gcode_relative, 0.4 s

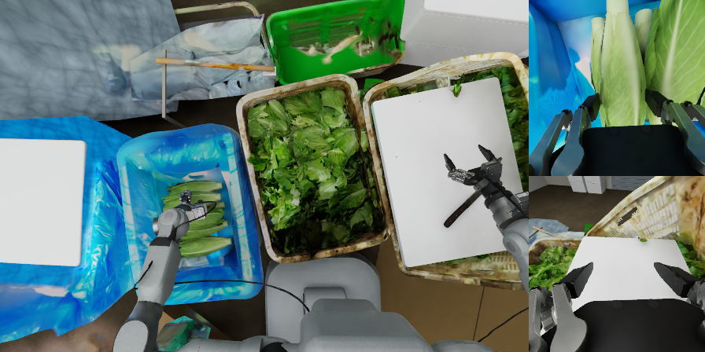R 544 -330 657, 78 22 -58, 27 -96 1, 100. L 372 562 360, 19 11 -98, -97 -15 -20, 66. Camera 440 194 1684, 2 6 -100, 0 -100 -6

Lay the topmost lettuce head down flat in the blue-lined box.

T2 G91 G1 X0.6 Y0.4 Z-5.5 A0.0 B0.0 C0.0 S59.7
